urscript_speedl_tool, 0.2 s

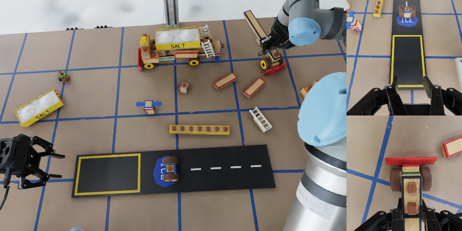R 349 750 607, -3 100 9, -93 0 -37, 32. L -376 645 122, 48 88 1, 4 0 -100, 54. Camera 807, -5 92 40, 100 6 0

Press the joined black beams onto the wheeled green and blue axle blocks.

speedl(in_tool([0.000, 0.000, 0.008, 0.00, 0.00, 0.00]), a=5) # right
rq_move(255) # right
speedl(in_tool([0.000, 0.000, 0.000, 0.00, 0.00, 0.00]), a=5) # left
rq_move(98) # left
